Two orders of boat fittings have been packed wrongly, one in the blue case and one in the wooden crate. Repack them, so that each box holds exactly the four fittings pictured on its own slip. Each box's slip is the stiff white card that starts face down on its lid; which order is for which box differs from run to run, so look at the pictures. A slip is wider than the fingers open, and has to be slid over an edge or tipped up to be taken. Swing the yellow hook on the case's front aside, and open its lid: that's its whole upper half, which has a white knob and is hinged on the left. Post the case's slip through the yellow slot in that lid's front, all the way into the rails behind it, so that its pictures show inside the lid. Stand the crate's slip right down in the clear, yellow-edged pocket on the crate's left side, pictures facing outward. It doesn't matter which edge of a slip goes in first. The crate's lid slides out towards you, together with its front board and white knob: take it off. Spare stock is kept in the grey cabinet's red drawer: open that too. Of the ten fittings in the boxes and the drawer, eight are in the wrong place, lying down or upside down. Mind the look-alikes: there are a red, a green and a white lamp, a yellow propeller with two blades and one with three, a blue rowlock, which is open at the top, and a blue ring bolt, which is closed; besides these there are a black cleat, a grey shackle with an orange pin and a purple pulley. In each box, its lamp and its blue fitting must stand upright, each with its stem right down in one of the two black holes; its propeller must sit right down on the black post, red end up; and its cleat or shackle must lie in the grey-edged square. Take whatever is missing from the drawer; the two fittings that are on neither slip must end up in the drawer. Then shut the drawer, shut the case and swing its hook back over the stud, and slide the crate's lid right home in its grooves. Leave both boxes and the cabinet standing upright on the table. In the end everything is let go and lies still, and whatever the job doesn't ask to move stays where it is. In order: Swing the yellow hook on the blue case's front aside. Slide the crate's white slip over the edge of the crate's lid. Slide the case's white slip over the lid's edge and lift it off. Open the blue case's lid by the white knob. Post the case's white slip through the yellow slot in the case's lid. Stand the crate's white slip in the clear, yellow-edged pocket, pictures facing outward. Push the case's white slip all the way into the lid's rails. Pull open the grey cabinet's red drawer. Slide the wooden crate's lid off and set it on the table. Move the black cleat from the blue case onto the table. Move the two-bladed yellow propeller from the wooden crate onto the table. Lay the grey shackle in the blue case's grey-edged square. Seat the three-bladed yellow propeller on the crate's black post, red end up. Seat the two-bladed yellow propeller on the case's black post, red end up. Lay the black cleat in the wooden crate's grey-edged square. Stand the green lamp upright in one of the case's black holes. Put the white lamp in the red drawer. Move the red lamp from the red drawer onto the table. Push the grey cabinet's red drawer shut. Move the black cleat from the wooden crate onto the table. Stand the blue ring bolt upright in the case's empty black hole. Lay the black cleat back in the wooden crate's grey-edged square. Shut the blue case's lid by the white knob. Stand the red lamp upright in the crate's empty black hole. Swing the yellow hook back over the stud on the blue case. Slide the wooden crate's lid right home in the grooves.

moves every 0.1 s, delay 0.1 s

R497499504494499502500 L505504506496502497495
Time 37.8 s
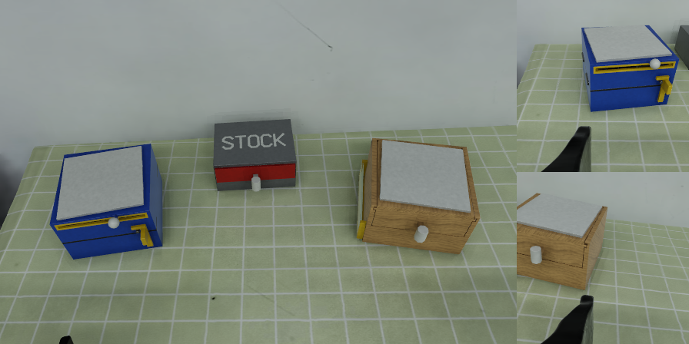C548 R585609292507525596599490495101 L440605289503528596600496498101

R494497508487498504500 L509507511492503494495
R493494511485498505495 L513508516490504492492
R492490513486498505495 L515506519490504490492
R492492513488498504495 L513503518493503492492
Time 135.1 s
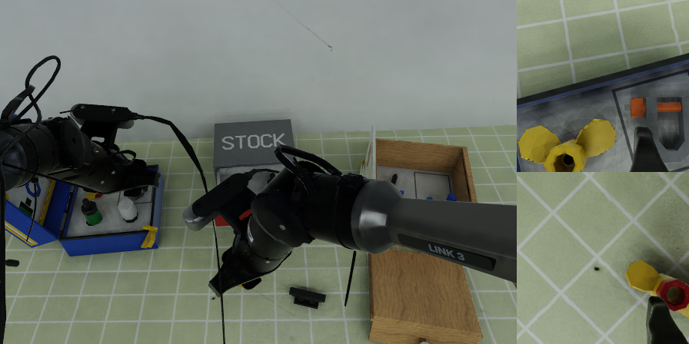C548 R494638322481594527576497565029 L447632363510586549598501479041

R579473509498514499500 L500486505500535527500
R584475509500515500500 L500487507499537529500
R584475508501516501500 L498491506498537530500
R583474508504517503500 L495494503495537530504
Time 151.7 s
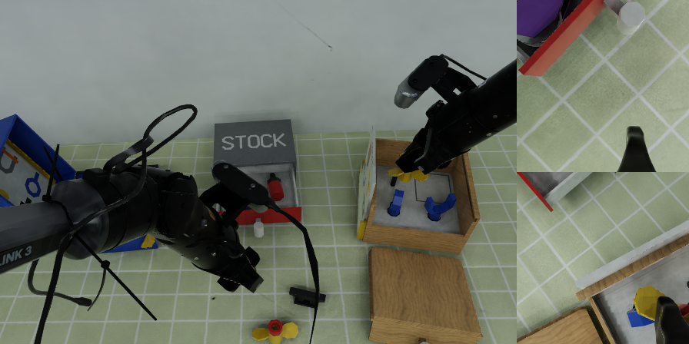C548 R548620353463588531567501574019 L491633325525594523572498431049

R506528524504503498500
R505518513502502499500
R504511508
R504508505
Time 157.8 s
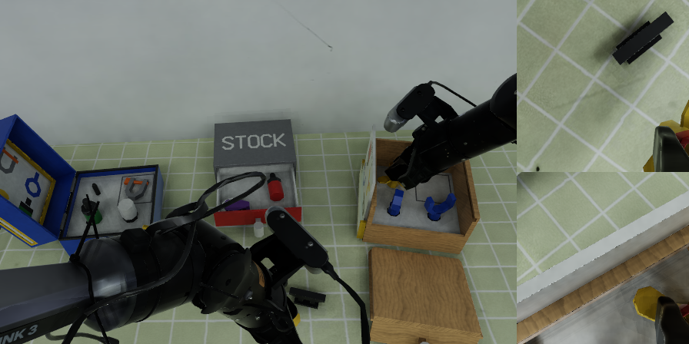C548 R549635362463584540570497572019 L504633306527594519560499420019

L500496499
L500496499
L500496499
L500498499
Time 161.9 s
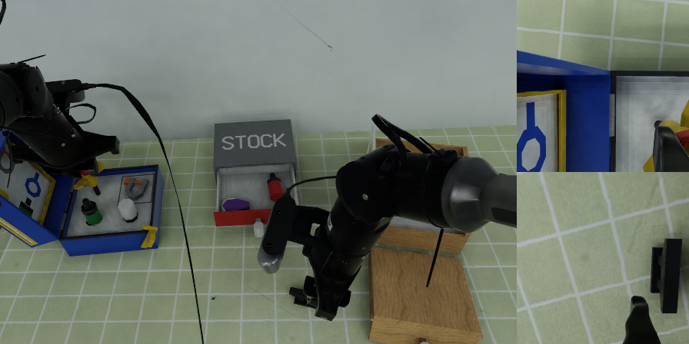C548 R517639315485598510530495595047 L431626365499594534599497510019

hold
R498509500500500500492 L501500500500500500490
R496518501500500500492 L501499500
R495524501500500500485 L501501500
R495526501501500501485 L501503500
R497518500501500501485 L501504500
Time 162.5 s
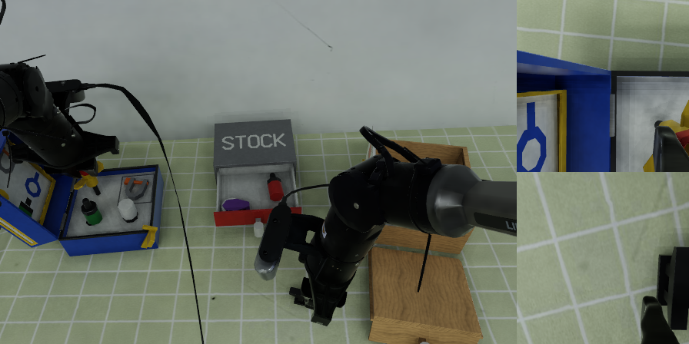C548 R516644315486598510530495595032 L430626365499594534599497510019

R498510499500500501491 L501505500
R500505499 L501506500
R500503499 L501506500
R500502499 L501506500
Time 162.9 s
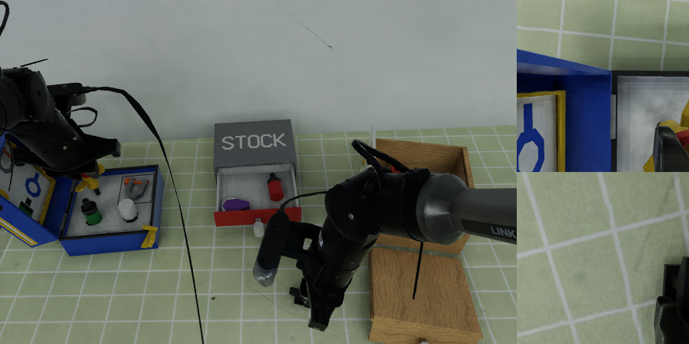C548 R516648315486598510530494595020 L430628365499594534599498510019

R500502499 L501505500
R500502499500500500492 L501511501
R500502498500500500492 L501516501
R500501499500500500490 L501513501
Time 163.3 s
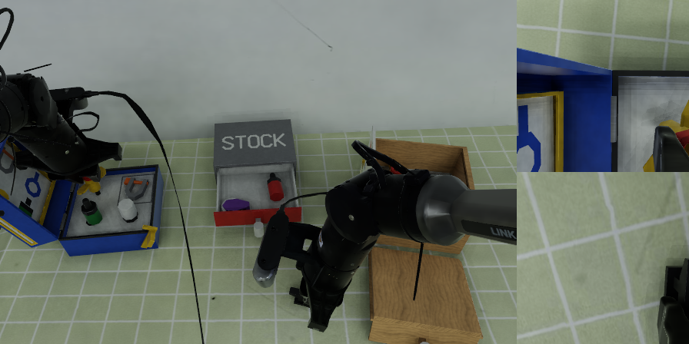C548 R516648315485598510530494595014 L430630365499594534599498510019

R500500499500500500491 L501507501
R500500500500500500493 L501502501
R500500500500500500495
R500489499500500500495
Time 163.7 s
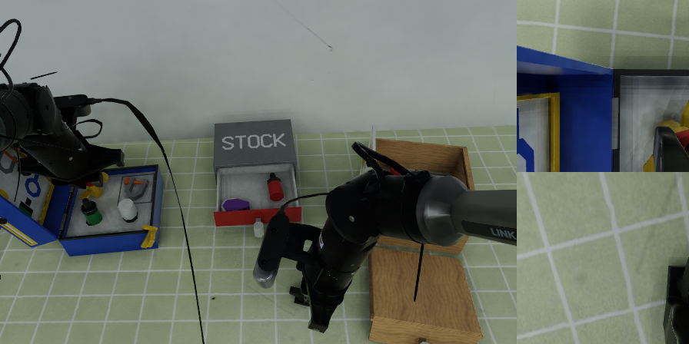C548 R516648315485598510530494595009 L430633365499594534599498510019

R500478499
R501470499
R500464500
R499472502
R499482503
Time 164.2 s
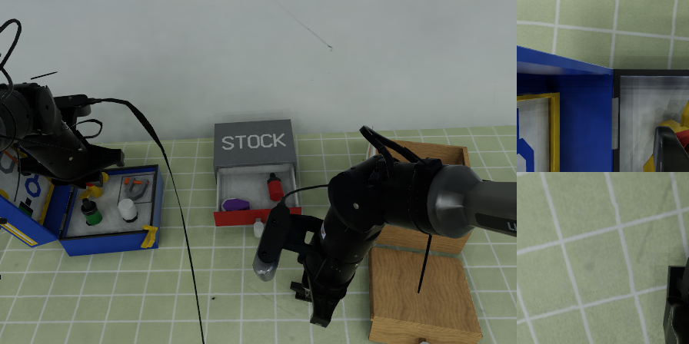C548 R516642314485599509530496595009 L430633365499594534599498510019

R500489503
R499491503
R499491503
R499491504
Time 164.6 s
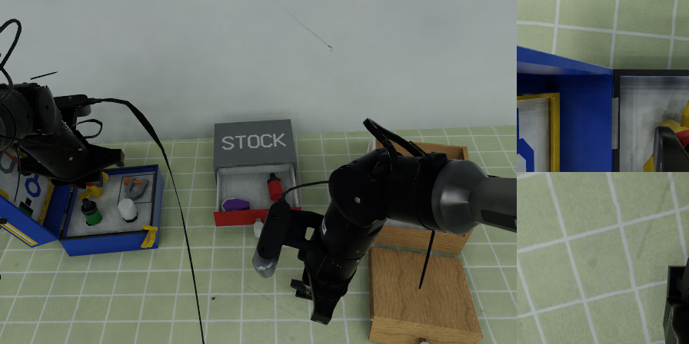C548 R516641314485599509530496595009 L430633365499594534599498510019

R499492503
R500495502
R500497501
hold
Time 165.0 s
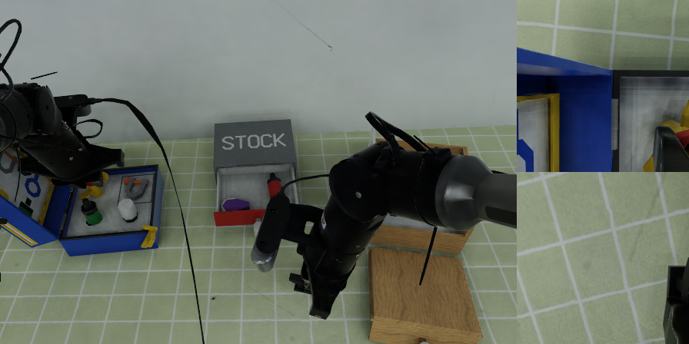C548 R515639315485598510530495595009 L430633365499594534599498510019

hold
hold
hold
R514492495497499492506 L500500500500500500514
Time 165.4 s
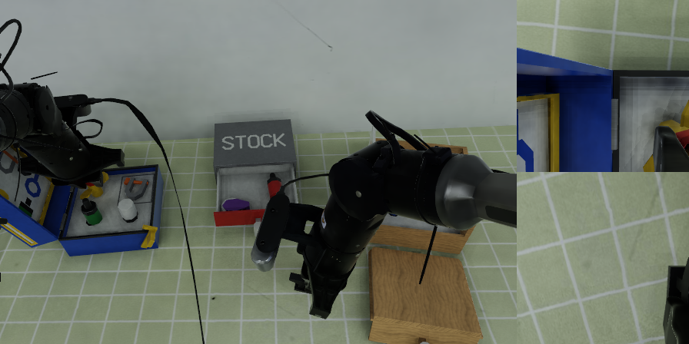C548 R516638315485598510530495595009 L430633365499594534599498510019

R529483491495497483500 L500500500500500500510
R546472495495506481500 L500500499500500500505
R556465501498516483500 L500498497
R549471511502528495500 L501486493
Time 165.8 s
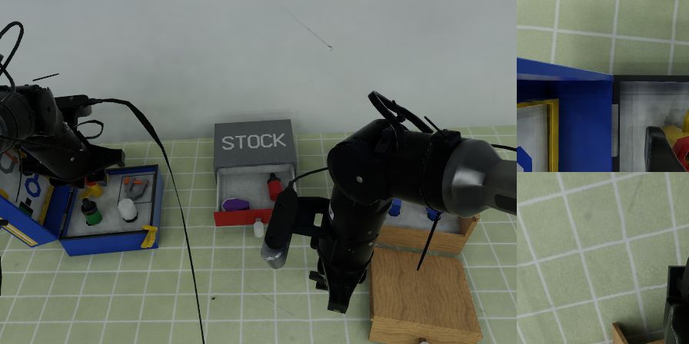C548 R524632313500600507530494595010 L430634365499594535599498510029

R541479520506536505500 L501474488
R531489526508539513500 L504467495509501500500
R524495528509539517500 L507465503518501501500
R520497530509539519500 L511469512528502501506
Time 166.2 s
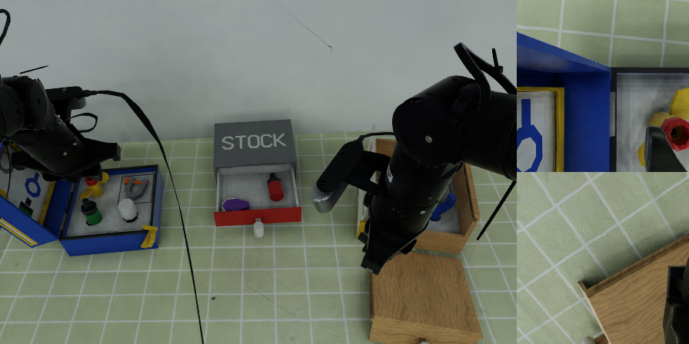C548 R537623320500599514563489577010 L431627364499592539599497510029

R518498532509539520500 L515470518534502500506
R520498535509540519500 L517472514536502500507
R522498537508541519500 L517473509536502500505
R526500539506542518500 L514479498534501499506
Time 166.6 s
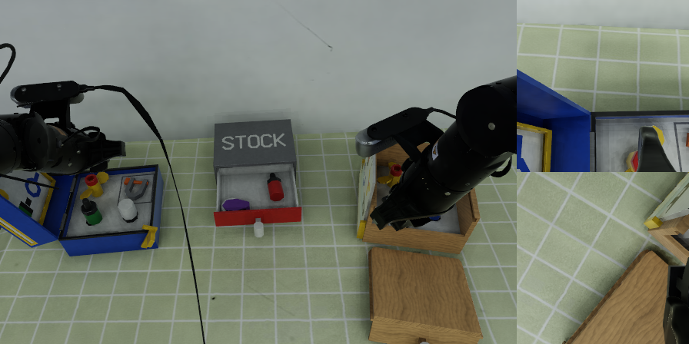C548 R542622331490596527591498541010 L435620367499573568600496506037

R529501541504542517500 L511484490532501500500
R532508544499542513500 L505493478527499501505
R534517548493542509500 L500500469524498501500
R535526544487538501500 L493510459518496502505
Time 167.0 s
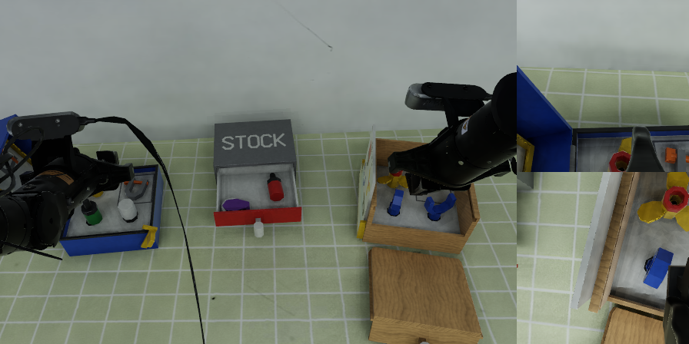C548 R550621345489593535599513495010 L438618362499549587600495504044

R537533536482534494500 L488516453514496502500
R532537521481525490500 L488516458509496503500
R527539512483518489500 L488515465505496502500
R518535504489510492500 L491507481503497501500
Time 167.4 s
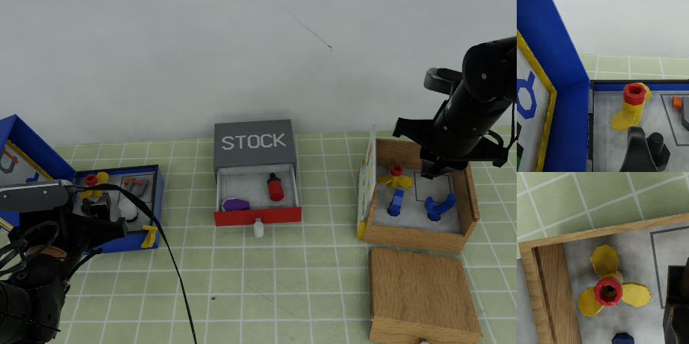C548 R559630358505598521591504459010 L436624346496536593600497506048

R511531501494505495500 L494502492502498501500
R506521500497502498500 L496500498
R503513500 L497500499
R503510500 L497501499
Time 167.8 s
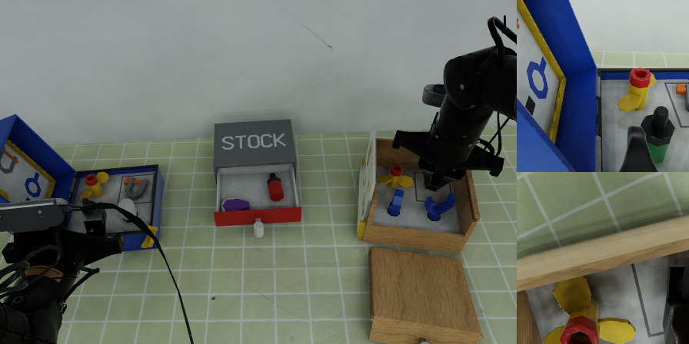C548 R562637359511598514589496454010 L435625343495534594600498507048

R503509500 L497501499
R503509500 L498501499
R503509500
R503508500
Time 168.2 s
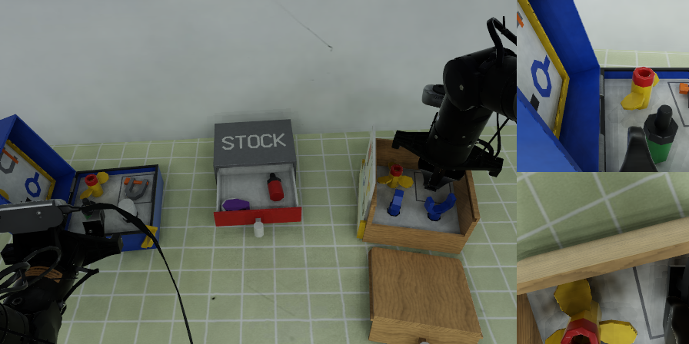C548 R562637359511598514589496454010 L434625343494534594600498507048

R502506499
R502504499
hold
hold
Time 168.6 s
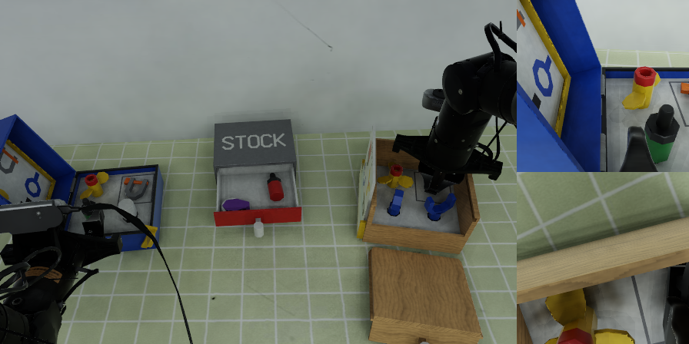C548 R563639359511599513588496454010 L434625343493534594600498508048

hold
hold
R500500500500500500514 L499503508500500500495
R499500500500500500510 L498505517499499500495
R500500500500500500505 L497506524500499500492
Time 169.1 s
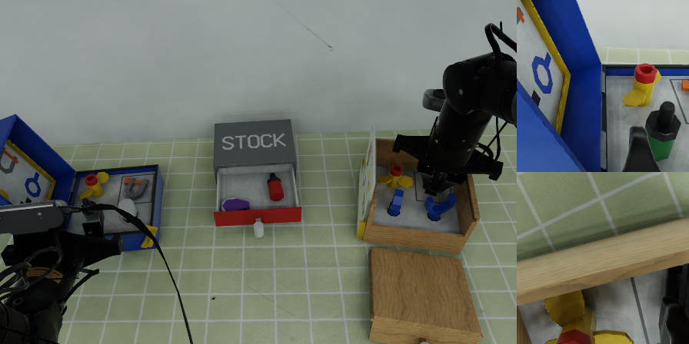C548 R563639359511598513588496454017 L434626344493535594600498508045

L496506527500499500492
R499488497 L497505518499500500492
R498475495 L498503509498500499492
R496463486503491500500 L500501504499500500492
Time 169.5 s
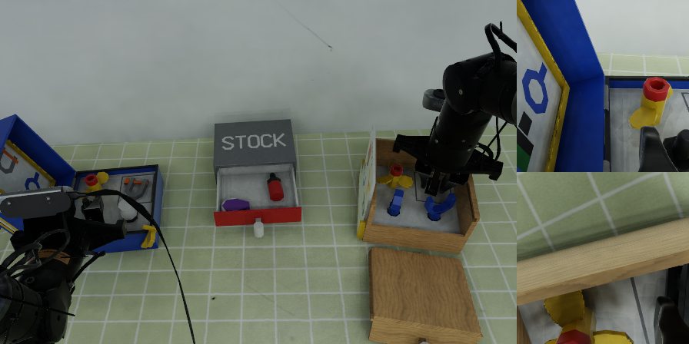C548 R563639359511598513588496454020 L433627350492534594600498509034

R493453480507482501500 L501501503499501500492
R491454469512471501500 L501500503500501500492
R488459462515465501500 L501499503500501500494
R488467454517463500500 L501499502500500499492
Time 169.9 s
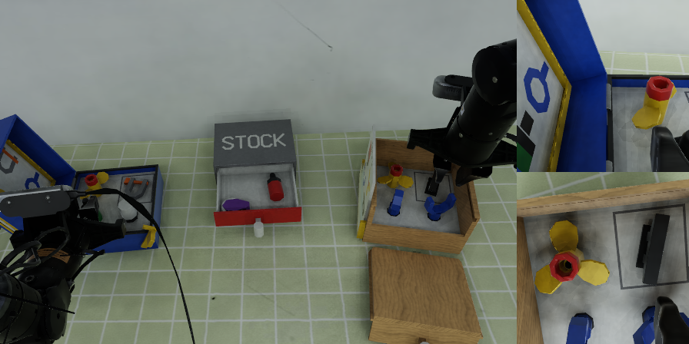C548 R564626350509597521596498471020 L432628351492535593600498510021

R488470451519463499500 L501500501499501500492
R491476457518469498500 L501500500499501500493
R492479465517474498500 L501500500500501500495
R493485481512484499500 L500498500501500500495
